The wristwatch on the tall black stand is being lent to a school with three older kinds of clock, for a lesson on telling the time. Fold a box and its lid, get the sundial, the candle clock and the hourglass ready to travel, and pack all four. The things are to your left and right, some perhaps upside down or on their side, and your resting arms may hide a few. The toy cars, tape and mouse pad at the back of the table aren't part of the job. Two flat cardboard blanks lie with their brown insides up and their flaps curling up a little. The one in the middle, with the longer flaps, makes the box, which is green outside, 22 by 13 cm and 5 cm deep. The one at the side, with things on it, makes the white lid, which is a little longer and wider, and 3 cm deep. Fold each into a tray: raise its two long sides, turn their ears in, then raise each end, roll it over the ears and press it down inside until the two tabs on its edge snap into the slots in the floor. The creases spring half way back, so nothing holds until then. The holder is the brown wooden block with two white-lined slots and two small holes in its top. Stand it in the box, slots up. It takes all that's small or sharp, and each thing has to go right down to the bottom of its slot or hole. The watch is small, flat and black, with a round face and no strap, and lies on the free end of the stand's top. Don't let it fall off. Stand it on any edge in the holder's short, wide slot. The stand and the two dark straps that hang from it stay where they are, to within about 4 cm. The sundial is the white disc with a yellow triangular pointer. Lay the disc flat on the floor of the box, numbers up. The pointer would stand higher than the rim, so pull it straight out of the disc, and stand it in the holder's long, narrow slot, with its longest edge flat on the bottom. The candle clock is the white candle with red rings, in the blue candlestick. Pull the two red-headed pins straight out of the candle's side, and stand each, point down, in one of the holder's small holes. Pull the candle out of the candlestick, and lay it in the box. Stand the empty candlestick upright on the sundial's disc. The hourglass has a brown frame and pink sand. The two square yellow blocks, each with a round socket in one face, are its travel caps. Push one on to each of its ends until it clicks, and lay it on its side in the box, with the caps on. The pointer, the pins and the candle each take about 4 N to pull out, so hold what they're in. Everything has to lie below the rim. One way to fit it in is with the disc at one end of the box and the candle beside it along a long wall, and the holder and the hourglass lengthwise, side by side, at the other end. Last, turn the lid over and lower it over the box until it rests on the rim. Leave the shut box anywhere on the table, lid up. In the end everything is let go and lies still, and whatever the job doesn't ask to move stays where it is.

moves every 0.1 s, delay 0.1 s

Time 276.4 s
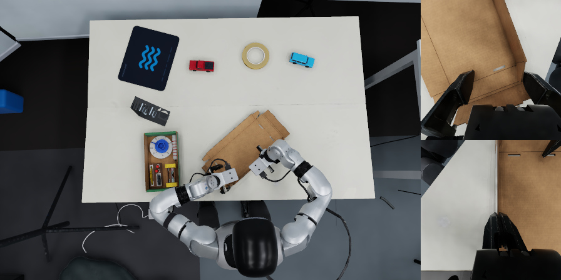C584 R543803253464589472434497576002e589748232 L514804243548587515532499405080e455750219

L473482511501495501500
L467482512497492498500
L471486514492491493500
L478492516492492493500
L474496519492491494500
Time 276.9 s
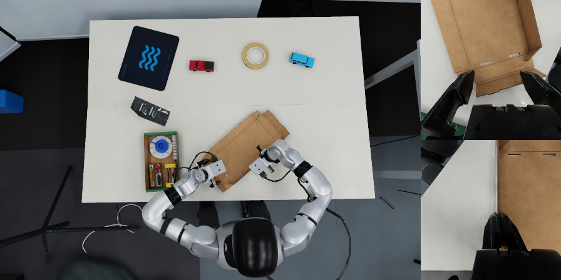C584 R544803253464589472435497576002e589748232 L502799249548587515542493409080e451743215

L470497520491490494500
L473497519493491496500
L484508510497495498500
L494519503
L503515495
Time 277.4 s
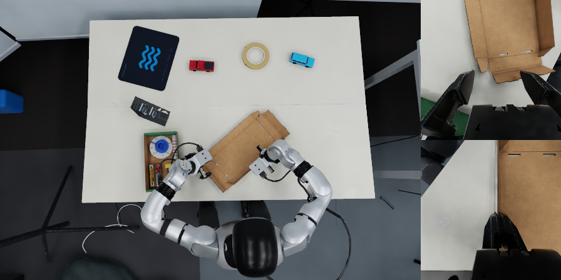C584 R544803253464589472435497576002e589748232 L494800255552585511550480416080e450742214

L507504492
L511494489
L513490489
L516490491
L519491491
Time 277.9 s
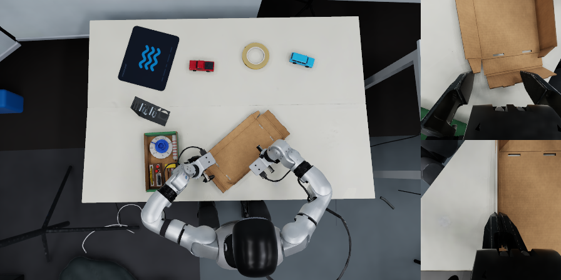C584 R544803253464589472434498575002e589748232 L497801252551585513551482416080e450743213

L509490493505505501500
L497488497513509502500
L488488501517513502500
L488489503517517500500
L488493505512520498500
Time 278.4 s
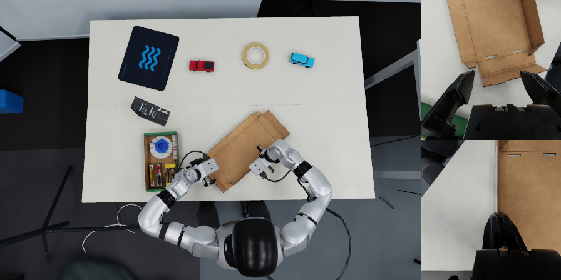C584 R544803253464589472434498575002e589748232 L498797250552584517543492410080e448740210

L487497504508522497500
L485501506505521497500
L484502505503518498500
L486502504502515498500
L491502501501509499500e501509500
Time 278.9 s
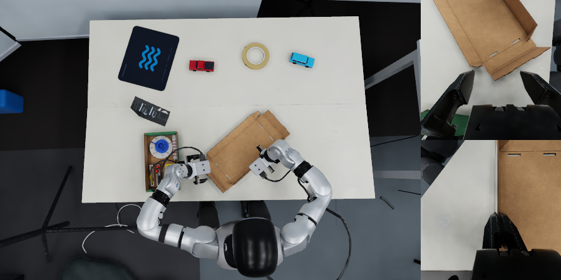C584 R544803253464589472434498576002e589748232 L493796252560579508514500401080e447740208

L491501502501508499500e501509501
L492499504501509499500
L490498507502511498500
L489500504502511498500
L491500503502507499500
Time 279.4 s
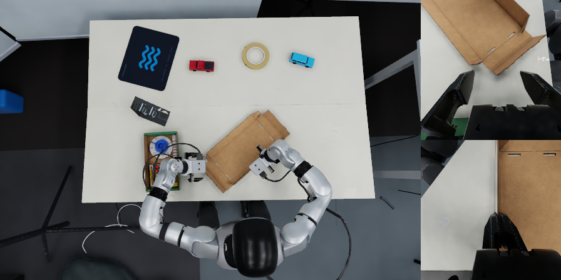C584 R544803253464589472435498576002e589748232 L490797252564577499499499400080e448743210

L494498502502503500500
L497498502
L498498502
L498498502
L499498501
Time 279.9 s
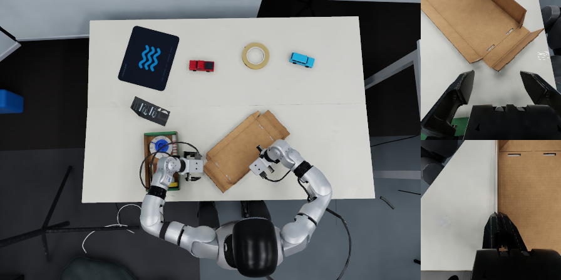C584 R544803253464589472435498576002e589748232 L489798252564577497495500400080e449745210

L499498501
hold
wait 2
L497514502498500501500
L495528504497501501500
L498530509499500501500
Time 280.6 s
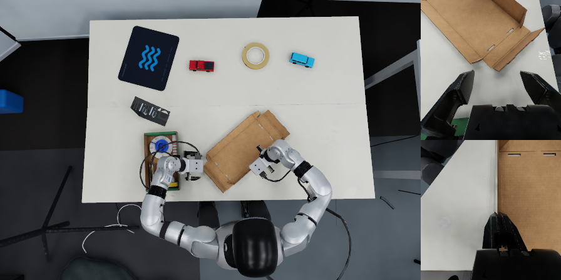C584 R544803253464589472435497576002e589748232 L489799253564577496494500400080e450746211

L502524512502500501500
L510513514
L514507516
L514502508498499504500
L512500500496498506500
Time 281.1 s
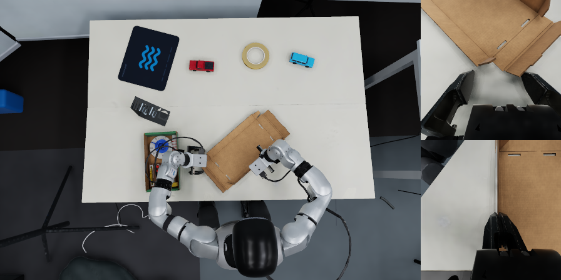C584 R544803253464589472435497576002e589748232 L492806259564577497493502400080e454752216

L512497493496499506500
L512495491497499505500
L511494489498498505500
L512493488499497505500
L515493487498497504500
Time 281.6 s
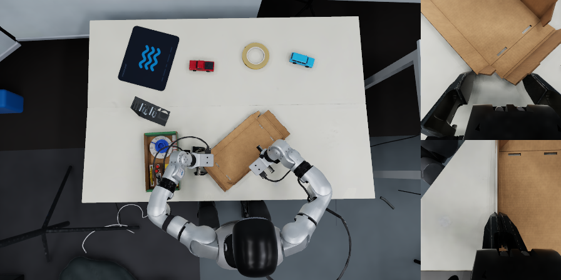C584 R544804252465589471434498575002e589748232 L496804257556583498497499400080e454749217

L517494485496497504500
L519493486491494503500
L520493487486491502500
L520495491483489502500
L521496495483489502500
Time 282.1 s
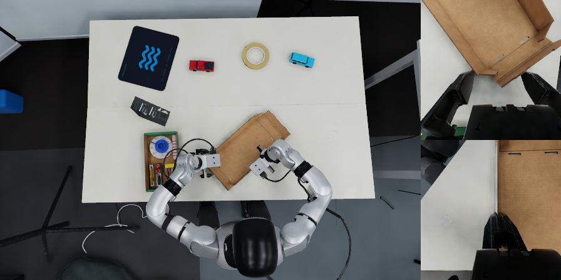C584 R544804252465589471434499575002e589748232 L499800255549587498511492401080e454746219

L520497499486493502500
L518499501489495502500
L517502503494497503500
L516503504498497504500
L514505503505496506500
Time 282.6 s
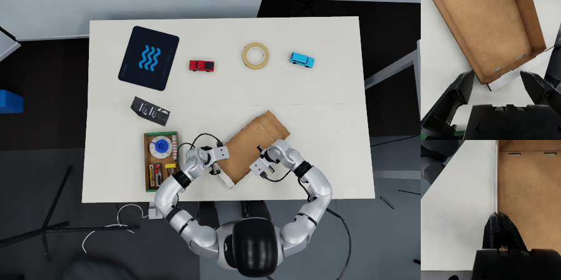C584 R544804252465589471434498575002e589747232 L506799257545589491523479405080e460747227

L512506502510495508500
L505504499512490509500
L498503495511485508500
L494500494509483507500
L493500493508483506500
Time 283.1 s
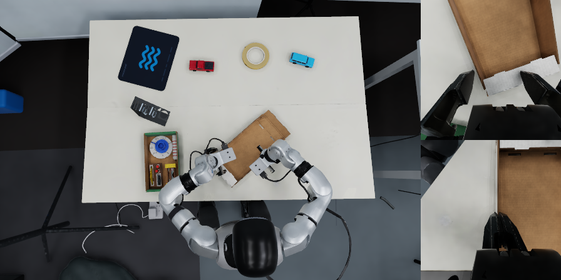C584 R544804253465589472434498575002e589747232 L509799259536592512538497408080e463752227

L493501493505487505500
L492501492505487505500
L492501491505486506500
L494502490502488504500
L496503491499494503500
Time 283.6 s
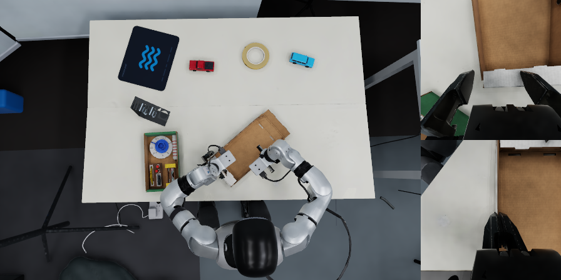C584 R544804253464589472435497576002e589747232 L506798258526591532558511420080e463756225

L499504493e498497500
L499505494e498497500
L500505494
L500505494
L500504495
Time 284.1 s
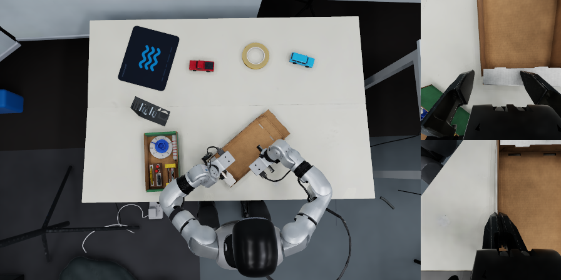C584 R544804253464589472435497576002e589748232 L505798258523592533562513422080e463755225

L500504495
L500504495
L500504496
L500504496
L500504496
L500504496
L500504496
L500504496
L500504495
L500504495
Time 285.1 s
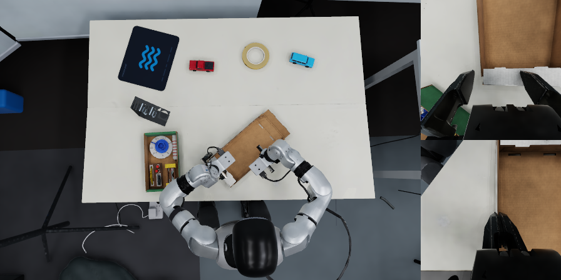C584 R544804253464589472435497576002e589748232 L506798258523592533561513422080e463755225

L501505492490502499463
L501507489483503497463
L496504492481507498477
L492501499485510499495
L492501500489516502500
